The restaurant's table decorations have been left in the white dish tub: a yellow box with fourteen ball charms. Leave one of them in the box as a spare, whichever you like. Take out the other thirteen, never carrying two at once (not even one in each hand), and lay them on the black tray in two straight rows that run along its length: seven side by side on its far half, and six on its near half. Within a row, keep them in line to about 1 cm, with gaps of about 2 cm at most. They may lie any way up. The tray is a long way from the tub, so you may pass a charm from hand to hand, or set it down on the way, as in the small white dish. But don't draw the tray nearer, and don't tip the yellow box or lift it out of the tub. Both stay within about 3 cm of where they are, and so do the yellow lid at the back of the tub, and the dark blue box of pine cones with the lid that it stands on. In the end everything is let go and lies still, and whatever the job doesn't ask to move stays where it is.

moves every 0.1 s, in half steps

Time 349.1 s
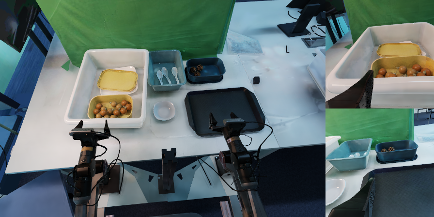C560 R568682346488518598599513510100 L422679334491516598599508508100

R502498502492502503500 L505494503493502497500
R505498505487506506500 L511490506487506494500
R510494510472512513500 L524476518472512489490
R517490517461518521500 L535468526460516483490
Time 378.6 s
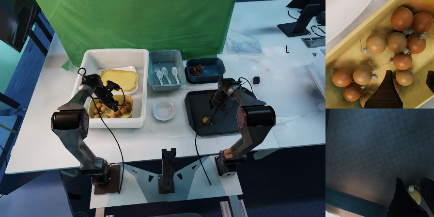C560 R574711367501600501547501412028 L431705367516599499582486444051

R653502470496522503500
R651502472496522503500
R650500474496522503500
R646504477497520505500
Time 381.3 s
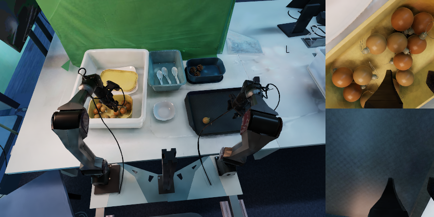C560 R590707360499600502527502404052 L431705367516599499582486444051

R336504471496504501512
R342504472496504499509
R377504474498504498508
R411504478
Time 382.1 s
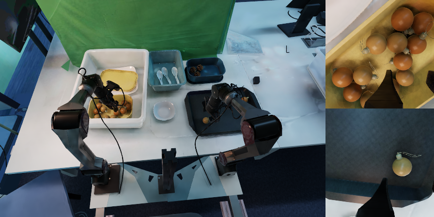C560 R560707356498600500524500403066 L431705367516599499582486444051

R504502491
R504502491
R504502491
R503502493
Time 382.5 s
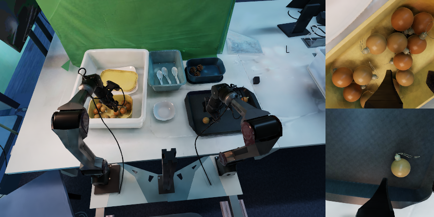C560 R561707356499600500525500403066 L431705367516599499582486444051

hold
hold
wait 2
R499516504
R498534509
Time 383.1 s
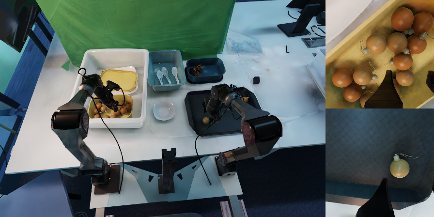C560 R561708355500600500525500403066 L431705367516599499582486444051

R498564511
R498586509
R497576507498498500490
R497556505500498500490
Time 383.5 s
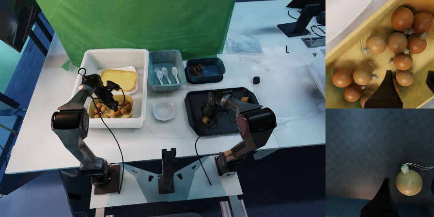C560 R561720356500600500525500403059 L431705367516599499582486444051

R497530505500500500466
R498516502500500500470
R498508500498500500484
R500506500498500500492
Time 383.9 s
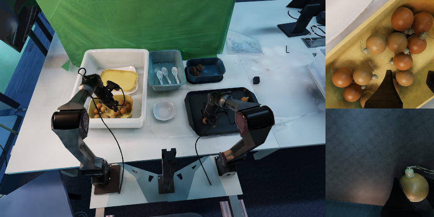C560 R561722356500600500525500403036 L431705367516599499582486444051

R500506500498500500492
R500506500498500500492
R500506500
R500506500
R502482500
R506458501
R552440505
R599428508
R640446509
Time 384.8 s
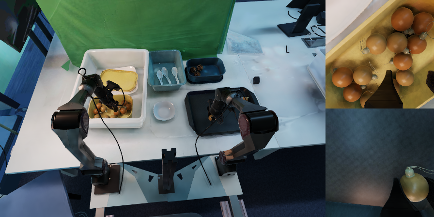C560 R571715358500600499525499403036 L431705367516599499582486444051

R656466508
R664480508
R667484510
R662490509
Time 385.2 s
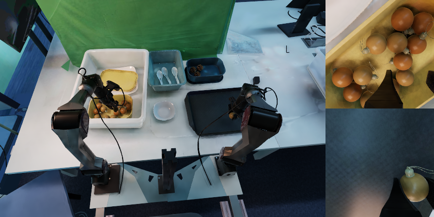C560 R596713359501600499525499403036 L431705367516599499582486444051

R660494509
R617510507
R578526504
R535518504
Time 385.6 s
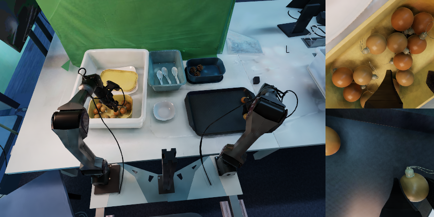C560 R617717359498600496526497404036 L431705367516599499582486444051

R518504507
R510492510506502499490
R508488509506502499490
R508488509506502499490
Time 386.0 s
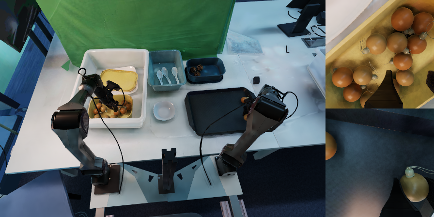C560 R618718359498600496527497404036 L431705367516599499582486444051

R508488509506502499490
R505490507
R505492505
R503494504
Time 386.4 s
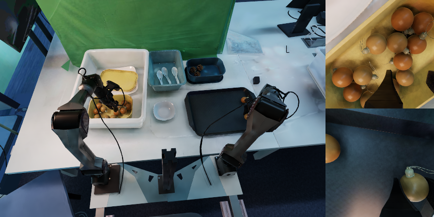C560 R619717360498600498526499403036 L431705367516599499582486444051

R502494502
hold
hold
hold
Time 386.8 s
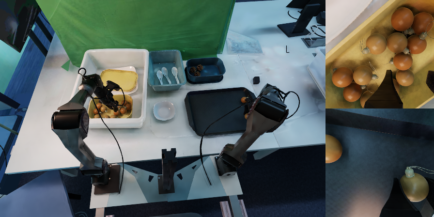C560 R619717360498600499526499403036 L431705367516599499582486444051

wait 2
R500518498 L502516500
R501534496 L504534499
R499536494 L509558502
R496534491 L511574504
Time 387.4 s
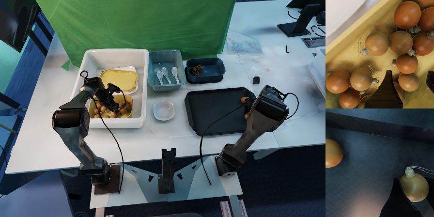C560 R620719361500600501526501403036 L431711366515599498582486445051

R494524489496500503517 L513562506
R494516491496500503517 L513546506
R492502489496500503511 L514522508504500497476
R492488489 L511508506504500497476
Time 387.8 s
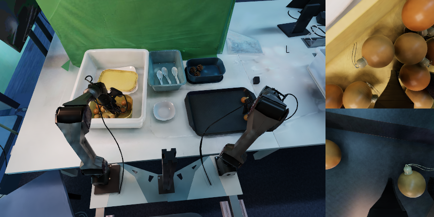C560 R620720361500600501526501403051 L432719366515599498582487444037

R492458489 L509500504502500498488
R494432491 L509502504502500498492
R494432491 L505478503502500498492
R494448491494500503500 L503456504502500498492
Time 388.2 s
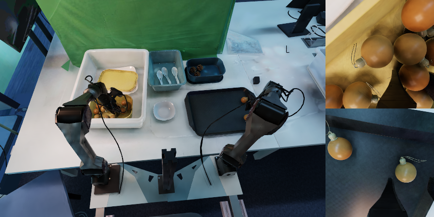C560 R620710362500600502526502404051 L432718366515599498582486444036

R494474489494502503500 L503404506508502497490
R494490489494502503500 L501356508515506493490
R494498491494502503500 L519332513533514490490
R496500491 L537328515546522487490
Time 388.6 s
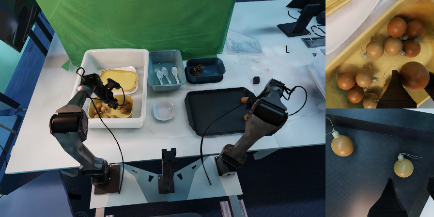C560 R620707361500600502526502404051 L434698369518598509578491439036

R497502492 L543362514543520488490
R497502492 L541394513535518490490
R497502494 L528438507519510492490
R499502494 L517464503509506496490
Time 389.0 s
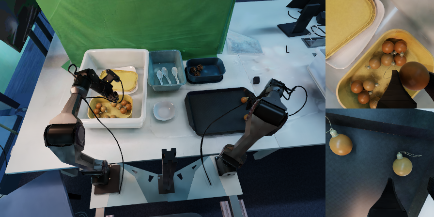C560 R619707361499600500526501403051 L438685371524594523573498431036

L510478500506502497490
L508480499
L506482499
L506482497
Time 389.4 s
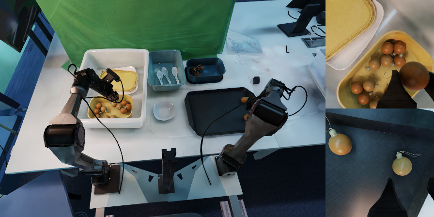C560 R619707360499600500526501403051 L439684371525594524572498431036

L506484499
L504490499
L502494500
hold
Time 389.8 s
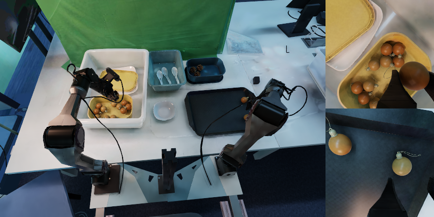C560 R619707360499600500526501403051 L439682371525594525572499431036

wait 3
L522494500
L547488500500502498490
L591478497502504498490
L619472496502506498490
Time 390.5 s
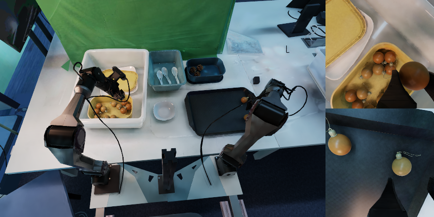C560 R619707360499600500526500403051 L450679370528593524569498428036

L641476494502506498490
L648484497502504498490
L652504498500502498490
L653518504502502498490
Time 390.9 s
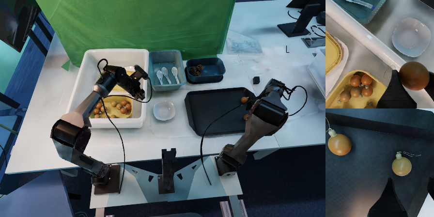C560 R619707360499600500526500403051 L476675368531592523565497424036

L654534508504502497490
L652546511506502497490
L650560511506502497490
L648570509506502497490
